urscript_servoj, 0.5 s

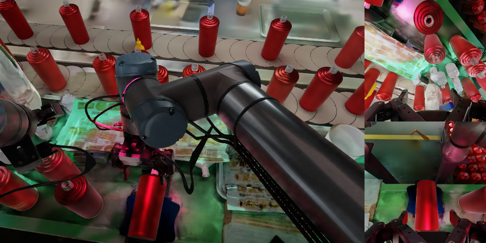R joints 122 -71 85 -86 -79 31, 354 128 192, -35 0 -94, 0 100 0, 87. L joints 56 -125 125 -102 -54 -69, 403 390 322, 47 40 -79, -64 77 1, 88. Camera 149 2 770, 56 8 -82, 13 -99 0
servoj([2.1305, -1.2459, 1.4881, -1.5016, -1.3816, 0.5417]) # right
rq_move(2) # right
servoj([0.9843, -2.1811, 2.1802, -1.7769, -0.9461, -1.2028]) # left
rq_move(0) # left

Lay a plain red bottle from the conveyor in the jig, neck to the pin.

servoj([2.1305, -1.2495, 1.4873, -1.5000, -1.3816, 0.5416]) # right
rq_move(0) # right
